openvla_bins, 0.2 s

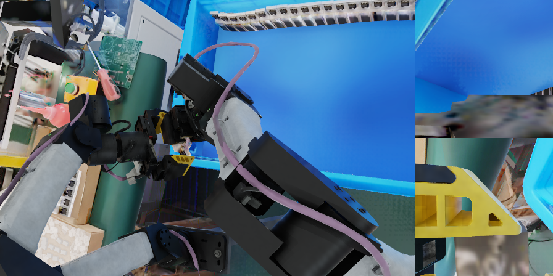R -50 -5 758, -47 31 82, 85 -8 52, 50. L -51 9 761, 87 -7 48, -33 -82 48, 80. Camera 882, -47 -12 -87

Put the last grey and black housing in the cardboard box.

141 125 112 128 126 126 244 113 133 140 116 120 126 178
